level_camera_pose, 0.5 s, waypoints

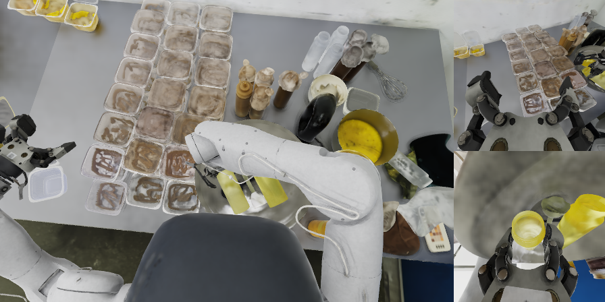R -11 809 147, 13 99 -12, 90 -6 44, 63. L -427 564 209, 47 30 83, 87 -1 -49, 121. Camera 907, 0 97 26, 100 0 0
R497702287513599488590494544063 L393641302547530583587499451121

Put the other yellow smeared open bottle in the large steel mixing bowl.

R497707286513598488590494544022
